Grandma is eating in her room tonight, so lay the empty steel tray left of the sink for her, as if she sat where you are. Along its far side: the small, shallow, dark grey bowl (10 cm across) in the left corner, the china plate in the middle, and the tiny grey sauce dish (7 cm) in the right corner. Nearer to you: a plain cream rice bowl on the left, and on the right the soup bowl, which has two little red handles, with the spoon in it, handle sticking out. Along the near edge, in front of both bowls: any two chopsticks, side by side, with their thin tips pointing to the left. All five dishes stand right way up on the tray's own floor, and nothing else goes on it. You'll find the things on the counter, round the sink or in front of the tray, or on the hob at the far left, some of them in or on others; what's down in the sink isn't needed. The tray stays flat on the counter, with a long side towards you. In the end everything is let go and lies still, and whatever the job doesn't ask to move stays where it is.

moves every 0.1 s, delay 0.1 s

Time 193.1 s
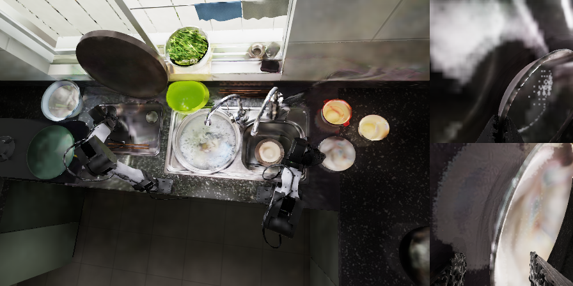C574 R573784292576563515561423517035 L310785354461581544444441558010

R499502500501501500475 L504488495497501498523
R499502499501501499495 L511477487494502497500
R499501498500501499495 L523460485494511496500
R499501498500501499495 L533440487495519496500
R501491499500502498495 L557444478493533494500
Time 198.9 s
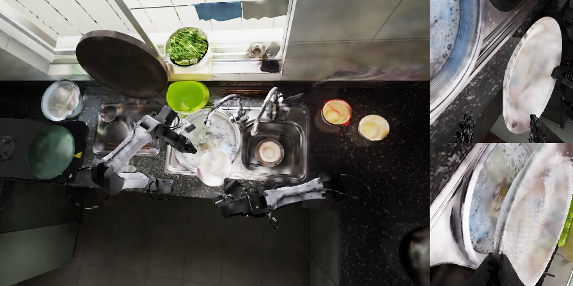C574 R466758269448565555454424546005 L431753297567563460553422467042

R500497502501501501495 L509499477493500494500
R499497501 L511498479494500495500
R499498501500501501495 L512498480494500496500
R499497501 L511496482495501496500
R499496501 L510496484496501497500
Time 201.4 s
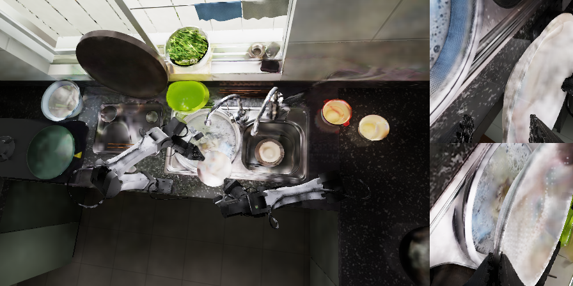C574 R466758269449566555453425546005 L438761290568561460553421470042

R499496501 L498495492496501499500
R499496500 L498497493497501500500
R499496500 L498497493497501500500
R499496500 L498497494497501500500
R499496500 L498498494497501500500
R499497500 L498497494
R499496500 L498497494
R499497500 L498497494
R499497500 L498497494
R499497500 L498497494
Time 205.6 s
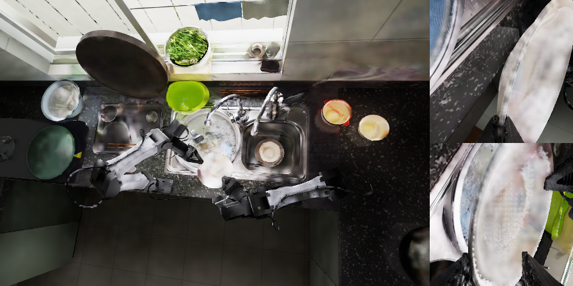C574 R467751267446562557460422548035 L438758285569556453550417475005

R538492503506504489500 L493477507502502495496
R537507520506505484500 L481471514502498493496
R534522533505505480500 L472465522503493491496
R533528545506508478500 L456474532502483493496
R531532545506506476500 L444482535502476495496
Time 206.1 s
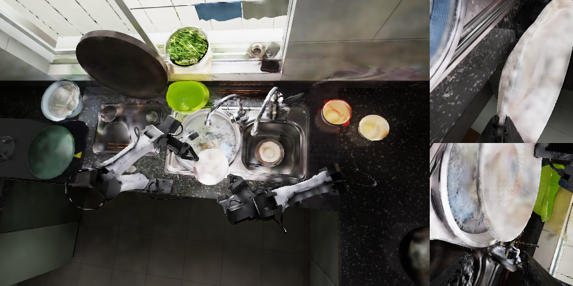C574 R475743272451560564466420549035 L432755290572553456549416478005

R532532541505506475500 L438488538502471497496
R535531539503507474500 L436495535501469499496
R543529535500510474500 L437499529501469500496
R549529531498512474500 L438501526501468501496
R556528522493514474500 L437502522501468502496
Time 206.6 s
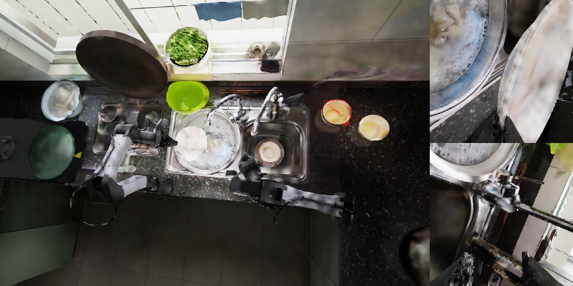C574 R492744293483559579466421552035 L408753308585553495553415500005

R561527515489515474500 L437503519501468503496
R556523512486515479500 L434505519501467505496
R552518510485515483500 L431507519501466506496
R546515509484514489500 L428509520499464505496
R540514510484514493500 L425511522497463503496
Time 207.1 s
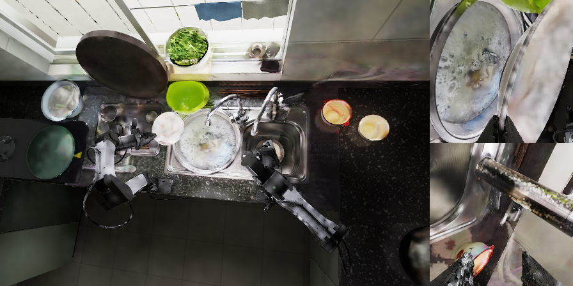C574 R520744304526561575476429566035 L380755319574555540547416528005

R539518511483514497500 L421511526498462504496
R537520511482514500500 L416511529498462505496
R540522512482516505500 L411508533499462506496
R540522513483518508500 L406505536500462506496
R545524513485523514500 L408506535501466506496
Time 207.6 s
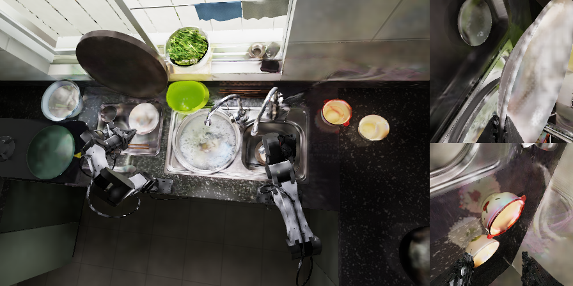C574 R541744308550567554500437578035 L356759328550558565531419549005

R548526513488527519500 L409506535502469506496
R553530508489531524500 L428512527502477507496
R553534505489534529500 L444517520502484508496
R554534506495534531500 L462515511502490507496
R553535508499535532500 L474516505501494506496
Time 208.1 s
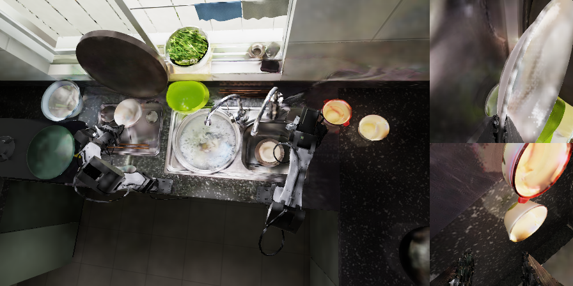C574 R570747313556580520549449571035 L336768337531560573515420559005

R552538507502534532500 L481511501501495505496
R551539508504533532500 L482505500501496506496
R548542508506528529500 L482500501501496506496
R545545509507525526500 L482499501501496506496
R526554505504515522500 L482499501501496506496
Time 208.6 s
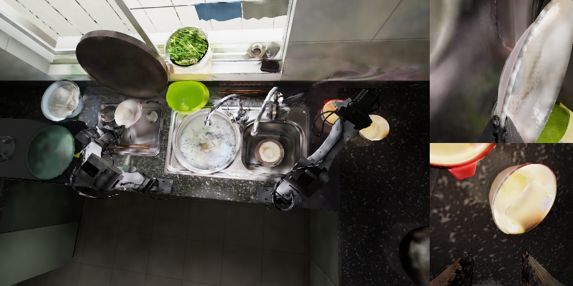C574 R608752318544590506585456528035 L335771337530560574514420559005

R509562503501506519500 L482499501501496506496
R491560500498500517500 L482499500501496506496
R486554500498498516500 L483499500501496506496
R483542498498498514500 L483500500501496506496
R481533497499498513500 L483500500501496506496
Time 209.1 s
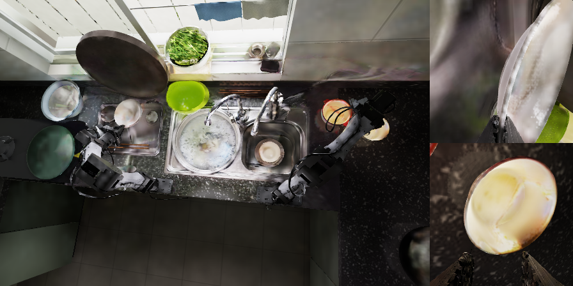C574 R615760320541591505589459521035 L335771338530560574514420559005

R481530496499498513500 L483499500501496506496
R480531495499498513500 L483499500501496506496
R480531495498498514500 L483499500501497506496
R480531495498498514500 L483499500501497506496
R480530495498498514500 L483499500501497506496
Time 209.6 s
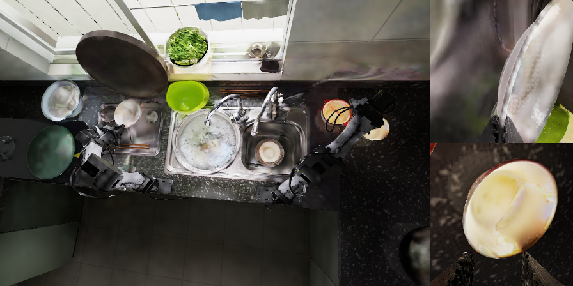C574 R615761320541591505589459520035 L335771338530560574514420559005

R480530495498498514500 L483499500501497506496
R480530495498498514500 L483499500501497506496
R480530495498498514500 L485499500501497505496
R480530495498498514500 L489499501501498505496
R481529495498498513500 L493498502501500503496
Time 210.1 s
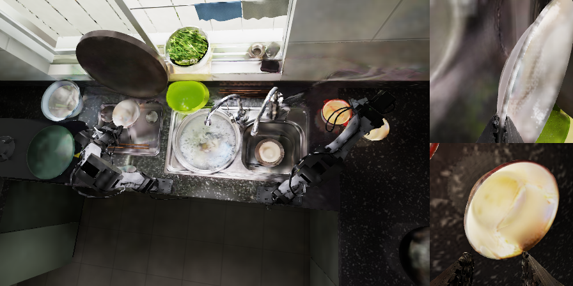C574 R614762320539592506590461521035 L332772337526561575514421559005

R483524495498498511500 L495498502
R487517496498499508500 L496498502
R490510497498499506500 L496497502
R492509497498499505500 L496496502
R492509497498499505500 L496496502
